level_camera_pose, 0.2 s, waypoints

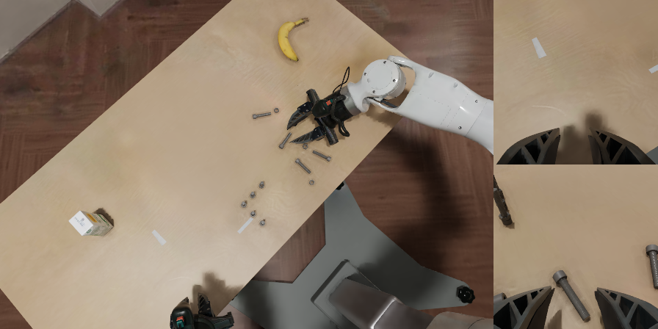R 114 856 285, -74 61 -28, -36 -1 93, 32. L -119 760 -114, -15 86 48, 95 0 30, 21. Camera 892, -1 97 23, 100 1 0
R529714321426561472464499593032 L470690222485586548595500530021

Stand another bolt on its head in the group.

R527718321426561472464499593032
